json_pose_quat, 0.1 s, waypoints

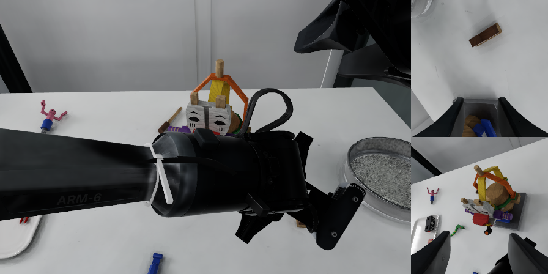R 259 -143 357, 73 38 -56, 6 -86 -50, 50. L 284 -131 116, 56 -26 -79, -58 55 -59, 30. Camera -2 -21 470, 76 1 -65, 0 -100 -1
{"right": {"position": [0.259, -0.143, 0.357], "rotation": [0.250, -0.881, 0.075, -0.394], "gripper": 0.050}, "left": {"position": [0.284, -0.131, 0.116], "rotation": [0.211, -0.401, 0.856, -0.248], "gripper": 0.030}}

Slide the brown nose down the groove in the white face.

{"right": {"rotation": [0.246, -0.882, 0.076, -0.395]}, "left": {"position": [0.285, -0.149, 0.096], "rotation": [0.273, -0.279, 0.900, -0.194]}}
